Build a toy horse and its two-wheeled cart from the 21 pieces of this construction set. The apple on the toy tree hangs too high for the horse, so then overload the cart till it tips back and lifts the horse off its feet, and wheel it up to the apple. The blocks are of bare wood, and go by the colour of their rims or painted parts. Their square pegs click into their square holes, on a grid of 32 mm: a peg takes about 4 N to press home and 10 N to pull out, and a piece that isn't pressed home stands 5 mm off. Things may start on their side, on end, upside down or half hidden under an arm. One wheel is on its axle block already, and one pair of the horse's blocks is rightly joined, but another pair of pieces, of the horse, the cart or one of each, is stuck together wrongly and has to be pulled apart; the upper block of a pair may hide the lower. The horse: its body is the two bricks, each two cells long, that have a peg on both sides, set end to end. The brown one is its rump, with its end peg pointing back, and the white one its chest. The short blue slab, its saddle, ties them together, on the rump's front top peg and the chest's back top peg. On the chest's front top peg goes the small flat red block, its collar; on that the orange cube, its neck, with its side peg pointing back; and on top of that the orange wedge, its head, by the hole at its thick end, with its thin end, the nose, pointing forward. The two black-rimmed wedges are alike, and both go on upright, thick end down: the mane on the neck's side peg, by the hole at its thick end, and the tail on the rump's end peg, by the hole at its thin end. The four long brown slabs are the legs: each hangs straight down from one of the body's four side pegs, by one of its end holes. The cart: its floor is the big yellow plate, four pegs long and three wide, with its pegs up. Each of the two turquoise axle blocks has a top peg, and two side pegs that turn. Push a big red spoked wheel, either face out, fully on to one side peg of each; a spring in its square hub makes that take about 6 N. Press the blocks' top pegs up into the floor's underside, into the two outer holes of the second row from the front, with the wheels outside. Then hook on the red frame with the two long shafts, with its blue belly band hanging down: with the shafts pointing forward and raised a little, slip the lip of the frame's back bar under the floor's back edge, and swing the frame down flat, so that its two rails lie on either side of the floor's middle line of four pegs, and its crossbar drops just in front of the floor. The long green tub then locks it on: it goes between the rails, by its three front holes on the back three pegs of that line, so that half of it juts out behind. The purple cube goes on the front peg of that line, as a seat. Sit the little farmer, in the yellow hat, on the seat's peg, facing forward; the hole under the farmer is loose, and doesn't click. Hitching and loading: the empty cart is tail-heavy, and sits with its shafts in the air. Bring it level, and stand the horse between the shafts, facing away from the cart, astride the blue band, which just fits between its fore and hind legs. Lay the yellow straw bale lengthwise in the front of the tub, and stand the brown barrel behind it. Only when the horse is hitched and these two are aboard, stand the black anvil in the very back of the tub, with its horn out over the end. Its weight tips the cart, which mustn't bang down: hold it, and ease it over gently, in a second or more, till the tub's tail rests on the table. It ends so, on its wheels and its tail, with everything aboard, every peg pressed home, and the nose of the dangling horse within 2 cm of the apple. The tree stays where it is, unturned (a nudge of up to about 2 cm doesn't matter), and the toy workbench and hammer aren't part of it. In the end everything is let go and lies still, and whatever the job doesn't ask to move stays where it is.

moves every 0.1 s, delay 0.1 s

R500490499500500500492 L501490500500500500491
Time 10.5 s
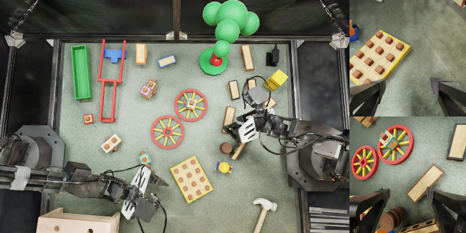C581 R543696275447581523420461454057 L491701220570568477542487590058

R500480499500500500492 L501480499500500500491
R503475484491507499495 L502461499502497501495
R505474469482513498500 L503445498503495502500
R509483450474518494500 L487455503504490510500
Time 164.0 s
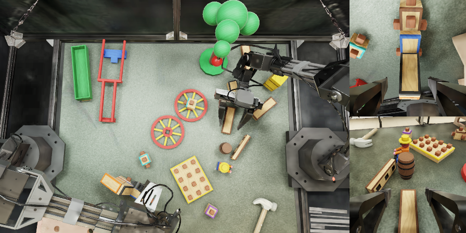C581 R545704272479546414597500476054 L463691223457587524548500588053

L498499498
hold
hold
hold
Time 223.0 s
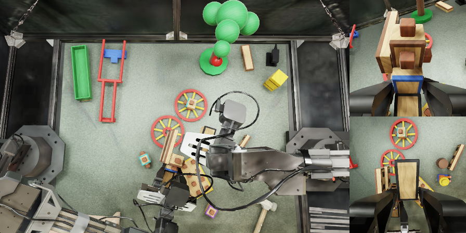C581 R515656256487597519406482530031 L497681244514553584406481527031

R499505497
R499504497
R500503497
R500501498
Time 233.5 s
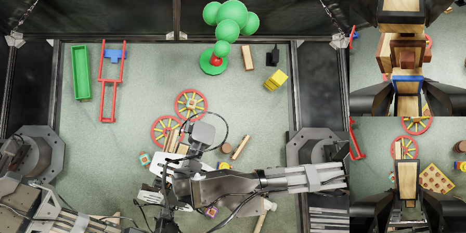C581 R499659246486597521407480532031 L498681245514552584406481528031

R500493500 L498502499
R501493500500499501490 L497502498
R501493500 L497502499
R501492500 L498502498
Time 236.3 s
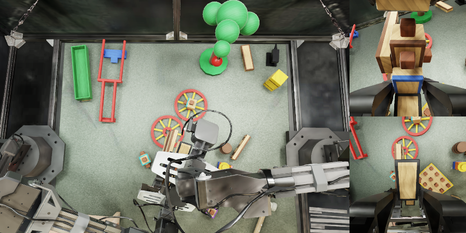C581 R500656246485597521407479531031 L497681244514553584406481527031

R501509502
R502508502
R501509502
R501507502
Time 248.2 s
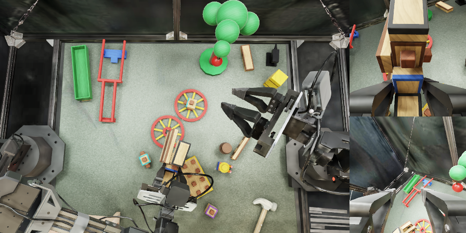C581 R524615278417521551445457428038 L497681245513553584406481527031

R501518484535475495500
R501531478533473492500
R501540474532472489500
R504553472529471486500
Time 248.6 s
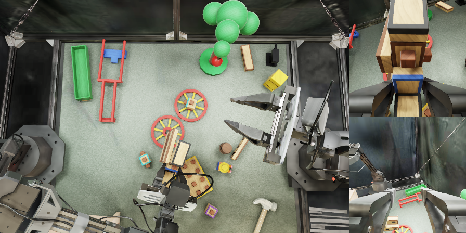C581 R526623269403509524476503403038 L497681245513553584406481527031

R507561471526470483500
R513569474520469481500
R517575476516469478500
R524576479510469477500
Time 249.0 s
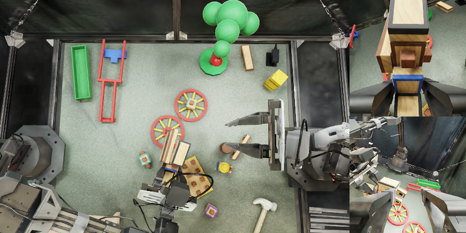C581 R530645259404527492518534408038 L497681245513553584406481527031

R530576481506469477500
R537571485498469478500
R543568488492469477500
R542559493485473481500
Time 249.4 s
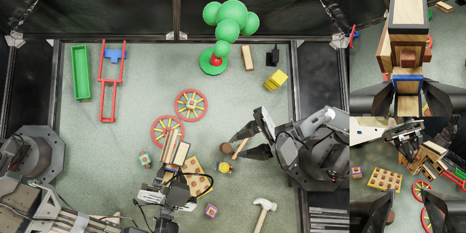C581 R542670253425553459561528426038 L497681245513553584406481527031

R538551498482477485500
R527544503482484491500
R516540508483489496500
R507538508487494498500
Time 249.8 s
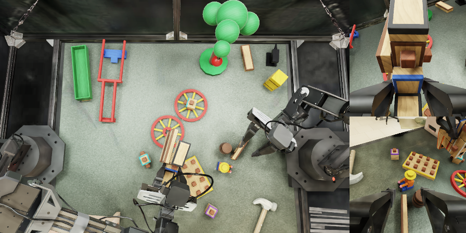C581 R554688253447551433580506441038 L497681245513553584406481527031

R502537508491498499500
R500534505495500499500
R498531505498502499500
R497519504498503500500
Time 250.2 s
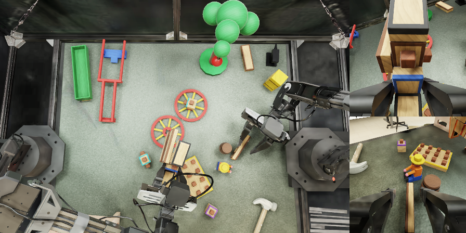C581 R555700254450547427583500444038 L497681245513553584406481527031

R497509503498503500500
R498502503
R497500504
R498500503
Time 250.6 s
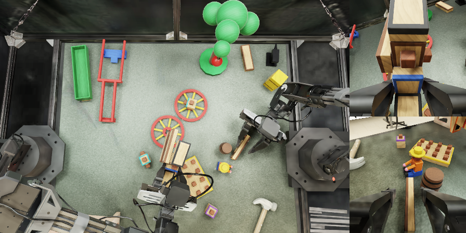C581 R555702254450547427582500443038 L497681245513553584406481527031

R498500503
R498500503
R499500502
hold
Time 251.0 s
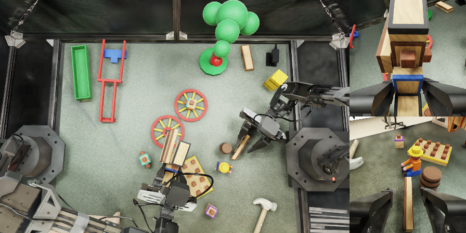C581 R555703255449546428581500442038 L497681245513553584406481527031

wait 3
R500504499501499500500
R500508500
R500512499
R500512500
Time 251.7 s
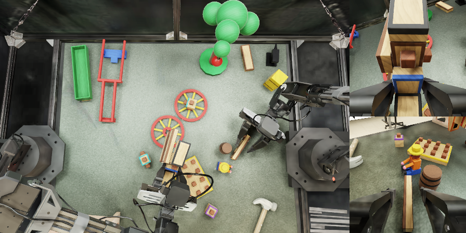C581 R555705255449546428582500442038 L497681245513553584406481527031

R500509500
R500507500
R500508500
R500509499
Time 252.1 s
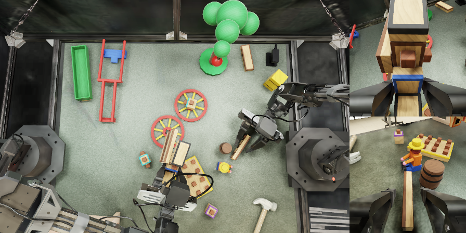C581 R555707255449546428582500442038 L497681245513553584406481527031

R500508500
R500507499
R500504499
R501502499
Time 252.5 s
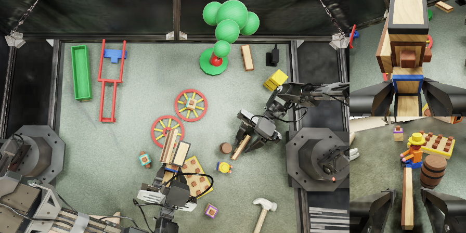C581 R554709255449546428582500442038 L497681245513553584406481527031

hold
hold
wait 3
R500501499500499500462
R499500500500500500462
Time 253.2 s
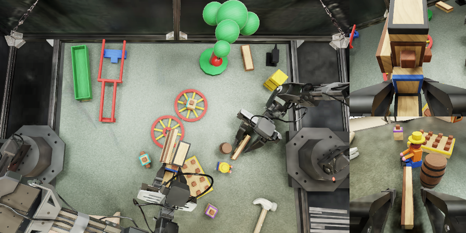C581 R554710255449547428582500442024 L497681245513553584406481527031

R500500500500500500476
R500500499500500500486
R500500499500500500486
R500500499500500500486
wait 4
L488493508496496506490
L477487516492492512490
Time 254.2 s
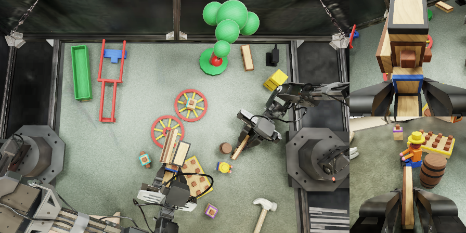C581 R554710255449547428582500442015 L496681245512554583406479527031

L460484524483488520490
L450484529477485526490
R500492500 L446489524471487528490
R500484501 L447493515467489528490
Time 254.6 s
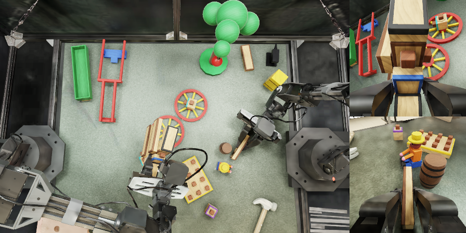C581 R554709255449547428582501442015 L481678253482570569413456523031

R502474501 L453496503463493524490
R505469500 L457496496460496521490
R511465495500503497490 L464495492458498517490
R515464491500507495490 L469495488456499514490
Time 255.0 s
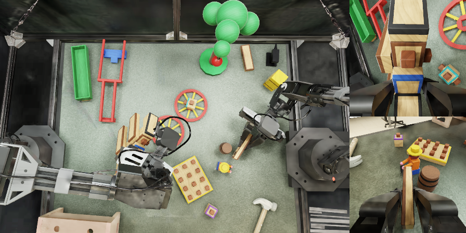C581 R555700255449548429581500442015 L466677254456584532428446543031

R515467483499511493490 L476494484455500508490
R513471477499514493490 L481493482454501504490
R507475472495518493490 L489491482454501499490
R501476470492522495490 L494489482454500496490
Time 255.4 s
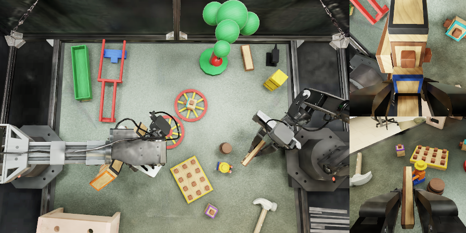C581 R559688248442552438570493429015 L459676249448585488435470569031

R490473470484526497490 L501488483455499490490
R481468473478529500490 L505486485456498486490
R473460481471528502490 L512485488457496481490
R468456488467525504490 L517484490458494478490
